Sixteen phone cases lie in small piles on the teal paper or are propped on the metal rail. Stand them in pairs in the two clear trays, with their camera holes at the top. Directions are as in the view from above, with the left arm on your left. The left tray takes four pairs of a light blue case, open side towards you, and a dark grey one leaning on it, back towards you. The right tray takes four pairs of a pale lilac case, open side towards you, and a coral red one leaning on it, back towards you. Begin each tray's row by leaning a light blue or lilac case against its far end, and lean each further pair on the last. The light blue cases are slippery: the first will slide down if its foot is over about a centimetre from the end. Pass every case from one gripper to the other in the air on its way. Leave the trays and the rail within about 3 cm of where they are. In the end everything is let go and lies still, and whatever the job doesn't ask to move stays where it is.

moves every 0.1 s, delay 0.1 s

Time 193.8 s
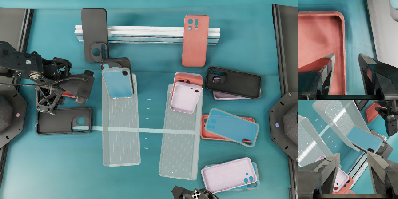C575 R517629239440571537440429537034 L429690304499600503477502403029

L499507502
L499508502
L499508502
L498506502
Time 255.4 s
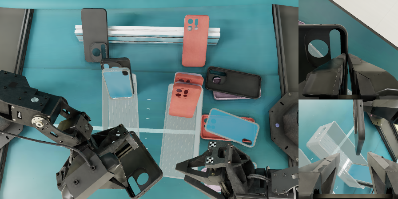C575 R517635248414551502457426551034 L482637241551570449422511438002

R499492498 L507513500500503502499
R499492498 L505514502501501503499
R499493498 L503516503501500504499
R499492498 L502517503501500504499
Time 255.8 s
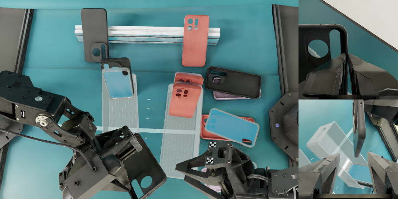C575 R517635248414551502457426551034 L483636240551568447421513440002

R499492498 L502518503501500504499
R499492498 L502518503501499504499
R499492497 L502518504502499505499
R499493498 L501519504502499505499
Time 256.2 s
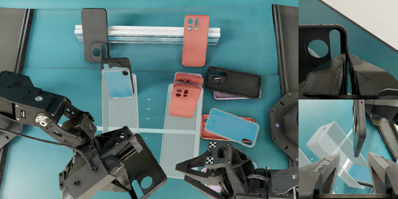C575 R517634248414551502457426551034 L483635240551568447421513440002

R500494498 L501517504501500504499
R500494498 L501517503501500504499
R500494499 L501518503501500504499
R500494499 L501519504502499505499
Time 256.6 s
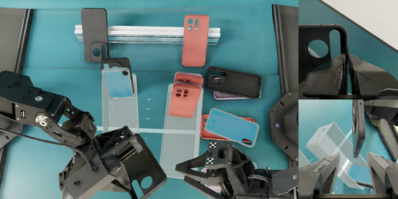C575 R517634248414551502457425551034 L483635240551568447421513441002

R500494498 L501519504502499505499
R500493498 L501518504501499504499
R500494499 L501517503501500504499
R500494499 L501518502501500504499
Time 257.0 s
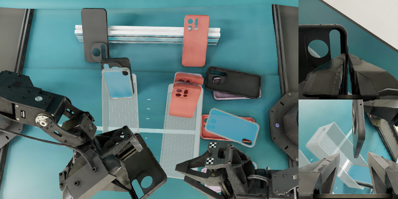C575 R517634248414551502457425551034 L484635240551568447421513440002

R500494499 L501518503502500505499
R500494498 L500518503501500505499
R500494499 L501519504502500504499
R500494499 L501518504501499504499
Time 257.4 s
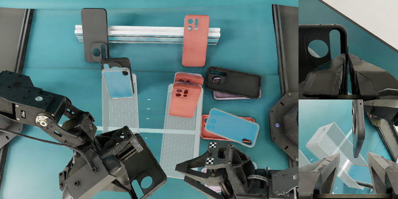C575 R517634248414551502457425551034 L483635240551568447421513441002

R500494499 L501518504501499504499
R500494498 L501518503501499505499
R500494499 L501519504502499505499
R499494499 L500518503502500505499
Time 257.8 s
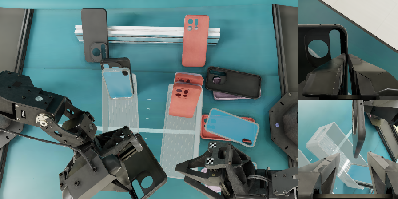C575 R517634248414551502457425551034 L484635240551568447421513440002

R500494498 L500518503501500504499
R500494498 L501518503501500504499
R500494498 L501518503501499504499
R500493499 L500519503501500505499
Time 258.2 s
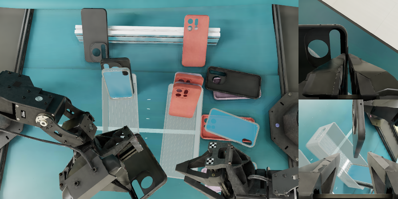C575 R517634248414551502457425551034 L484635240551568447421513440002

R500494498 L501519503501499505499
R500495499 L500519504502500505499
R499495499 L500518504502500504499
R495495499 L501518504501499504499
R490495498501500500500 L501518504501499505499
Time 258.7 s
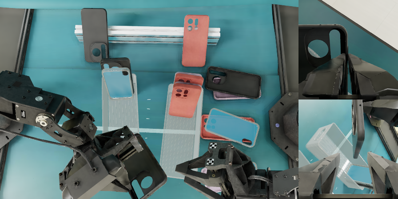C575 R517634247414551502457425551034 L484635240551568447421513441002

R485497498 L500518504501499505499
R482498500501501499500 L500520504502500505499
R484498502 L501518504502499504499
R487499502 L501518504501499504499
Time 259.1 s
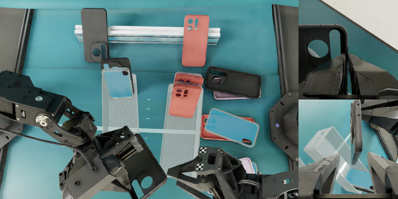C575 R513634246415552502456425549034 L484635240551568447421513441002

R489500502 L501518503501500504499
R490499502 L500519503501500505499
R491499502 L500519504502500505499
R491500502 L500519504502499505499
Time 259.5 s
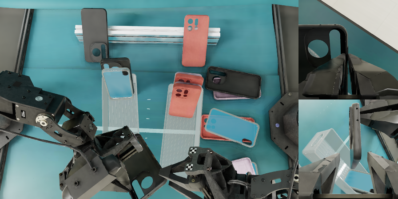C575 R509635246415552502455425549034 L484635240551568447421513441002

R491500502 L501519504501499505499
R493499503 L501518503501500505499
R495497503 L501518503501500505499
R497495503 L501517504501499504499
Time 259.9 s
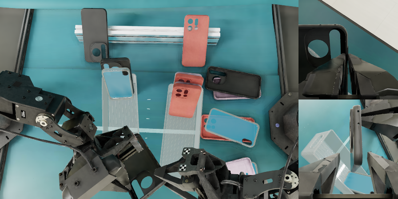C575 R507636246415553502455425548034 L483635240551568447421513441002

R498495503498501500466 L502517504501499504499
R498496503498501500466 L501518504501499504499
R498496503499501501480 L501518504502499504499
R499496503499501501491 L501518504502499504499
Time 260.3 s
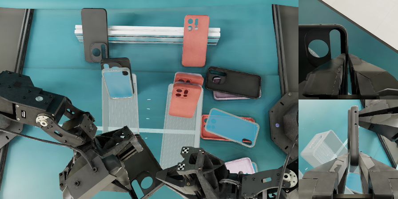C575 R507636246415553502455425549009 L484635240551568447421512440002

R499497502499501501492 L501518504502500504499
R499497503499501501492 L501518504502499504499
R499496502 L501518504501499504499
R499496502 L501517504501499504499
R499497502 L501518503501500504499
R499497502 L500518503501500504499
R499497502 L501518504501499504499
R499497503 L501518504502499504499
R499496502 L501518504502499504499
R499497503 L501518503501500504499
R499497502 L501518504502500504499
R499497502 L501518503501500504499
R499497502 L501518504502499504499
R499496502 L501518504502499504499
R499497502 L501518504502500504499
R499497502 L501518503502500504499
R499497502 L501518503501499504499
R499497502 L501518504501499504499
R499496502 L502517504501499504499
R499497502 L501518504502499504499
R499497502 L502517504501499504499
R499497502 L501518503502500504499
R499497502 L501518504502500504499
R499497502 L501518504501499504499
R499498502 L501518503501500504499
R500498502 L501518504502499504499
R500497502 L501517504502499504499
R500497502 L501518504502500504528
R499497502 L501518504502500504528
R500498501 L501518504501499504519
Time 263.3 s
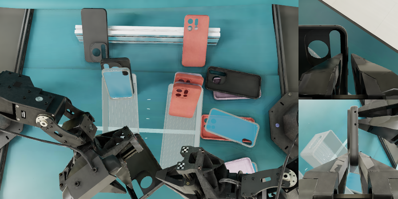C575 R507636247415553502455425549009 L483635240551568447421513440018

L501518504501499504500
L501518504501499504500
R502499498 L500518503502500504500
R501499498 L500518504502500504500
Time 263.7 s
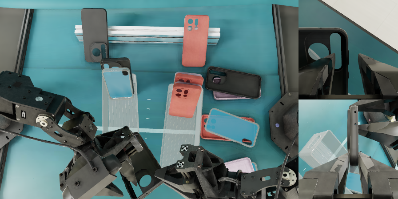C575 R506636247415552503456425550009 L484635240551568447421513440028

L500519504502500505500
L500519504502500505500
L497515506501500505500
L496510510501499504500
L491502517501498505500
L486495522500498504500
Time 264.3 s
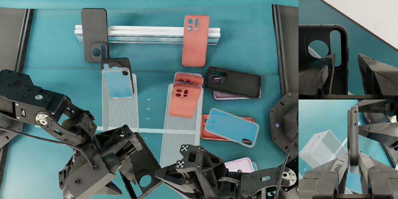C575 R506636247415552503456425550009 L483635241550568447421512440028

L485496522498494507500
L487501520495490509500
R499500505498501499492 L489510515492487513500
R497501509495503498492 L492514513491484514500
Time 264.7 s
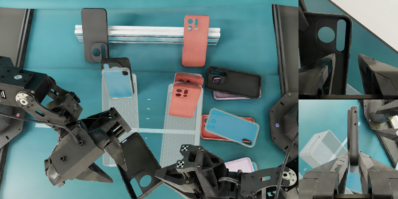C575 R506636247415552502456426550009 L479628247552567448426506433028

R492501520490506497492 L493517512490483515500
R488501528486508497492 L493517511490483515500
R486501535483510496492 L494517512490483514506
R485501537482511495492 L494517512491483514506
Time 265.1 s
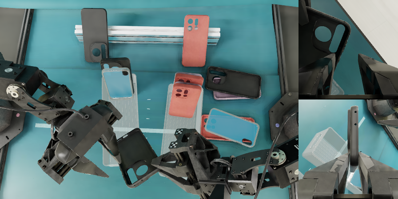C575 R504636253417556501457435563009 L477626250554567449441486420029

R485501536481511495492 L494517512490483514500
R484502535481511495492 L494517512490483514500
R484505535481511495492 L494517512491483515500
R483506535480511494492 L495517512491482515500
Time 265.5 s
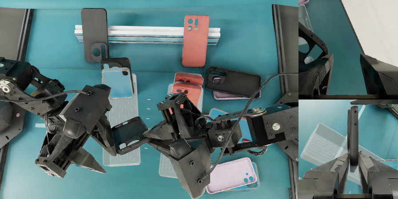C575 R499635264420561500464453581009 L476625252556567451462468413033

R483506535480511494492 L494518512491483514500
R484507535479511494492 L494518512491483514500
R484506534480511494492 L495518513491483514500
R484506534480511494492 L495518513491483515500
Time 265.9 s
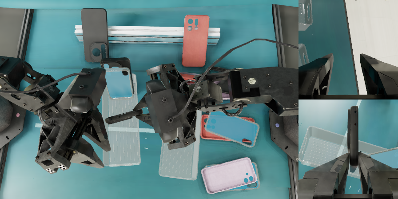C575 R494635275424565495474476594009 L475624255558567454486452413033

R484506535480511494492 L495519513491483515500
R483505535480510494492 L495519513491483514500
R485507533482509495492 L494519512491483515500
R486509530483509496492 L494519513491483515500
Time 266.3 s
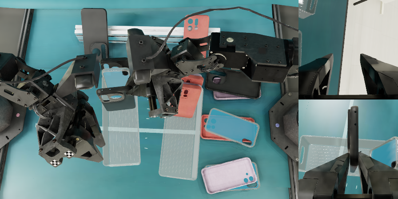C575 R488635287427568490487501599009 L474623258558568456511440421033

R489516523488506497492 L494519513491483515500
R492520517492503498492 L494519512491484514500
R495526512496501499492 L494520512491484515500
R498527509 L495520512492485514500
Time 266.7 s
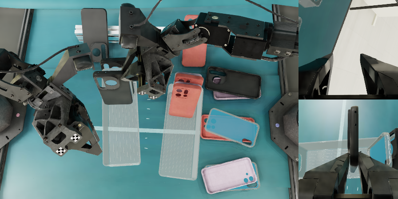C575 R484638295428568486495514599009 L473623261559569458535432436033

R500527505 L496520510496489512500
R501526504 L497520508497492510500
R502524504 L497519507497493509500
R502523504 L498520508498493509500
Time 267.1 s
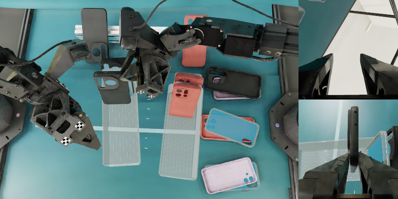C575 R483644297428568486495515599009 L472622263558571460548430447033

R502521504 L498520508498494509500
R502518502 L498521507499495509500
R502515501 L498520506500497507500
R502515501 L499519507500497507500
